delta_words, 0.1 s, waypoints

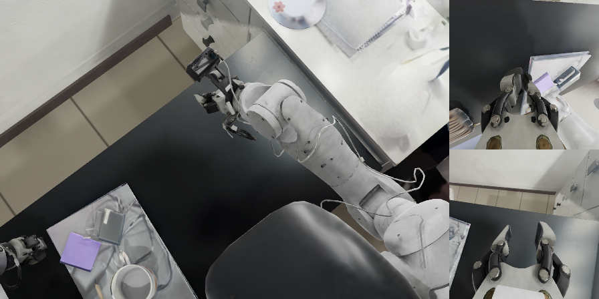R -42 1095 405, -59 68 42, 66 12 74, 51. L -430 1203 59, 30 92 24, 71 -38 59, 0. Camera 1206, 0 97 23, 100 0 0

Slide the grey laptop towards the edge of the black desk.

R left 6 down 4 near 22 tipnear 1 close 8 L up 6 near 6
